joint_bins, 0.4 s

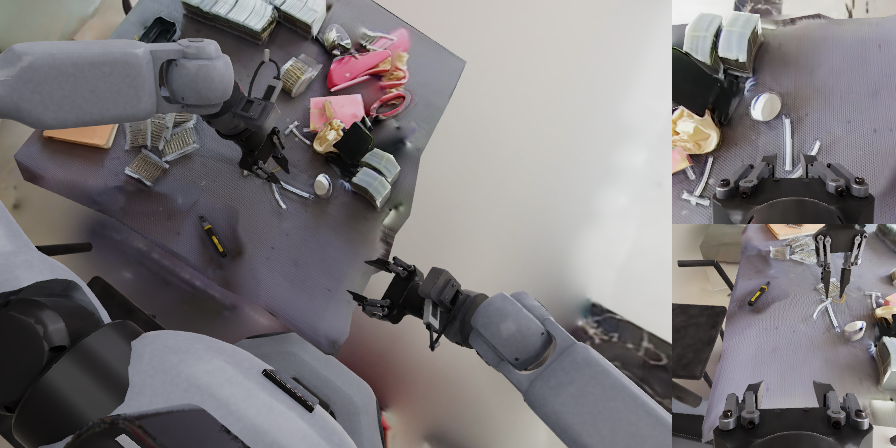R joints 35 40 -93 121 61 -16 -24, 298 33 100, -6 71 -71, 100 8 0, 57. L joints 141 13 -88 -110 -33 28 48, 376 265 49, 6 -34 -94, -98 -18 1, 27. Camera 148 -28 970, 22 16 -96, 59 -80 0

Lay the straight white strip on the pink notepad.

128 128 128 128 128 128 128 164 131 131 128 129 126 127 123 75
